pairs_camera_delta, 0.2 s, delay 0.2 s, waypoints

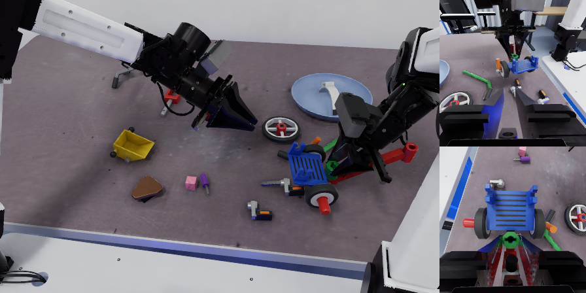R 202 36 661, -50 61 61, -3 -72 69, 24. L 55 -43 689, 84 54 2, -38 60 -70, 17. Camera 550, -1 -75 -66

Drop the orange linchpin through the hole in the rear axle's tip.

R: position x=+46 y=+13 z=+2 rotation rx=-2.0 ry=+7.2 rz=+15.5 grip=-14 | L: position x=+0 y=-1 z=-3 rotation rx=-0.5 ry=+0.8 rz=-0.1 grip=-1
